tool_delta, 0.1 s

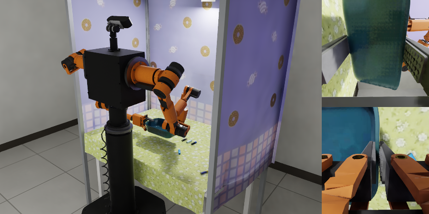R 103 819 1763, -18 97 16, 74 24 -62, 4. L -58 831 1895, 77 0 -64, -1 -100 0, 60. Camera 938, 0 34 94, 100 0 0

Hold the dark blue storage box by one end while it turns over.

R500500500500500500525 L500500500500500499495
